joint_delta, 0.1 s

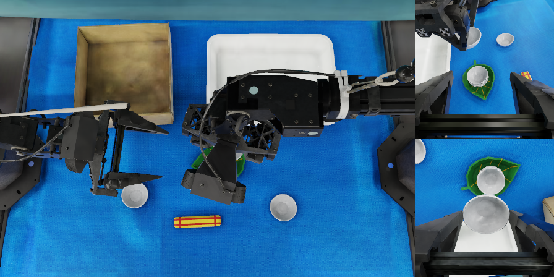R joints -1 16 -8 1 83 -76, 7 -32 167, -1 0 -100, 27 96 -1, 55. L joints -3 -23 59 -1 -15 10, -18 91 193, -4 -93 -36, -98 10 -16, 69. Camera -167 5 798, 28 0 -96, 2 -100 0

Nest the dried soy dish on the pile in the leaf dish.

R496487538500474607459 L481483475532646512501
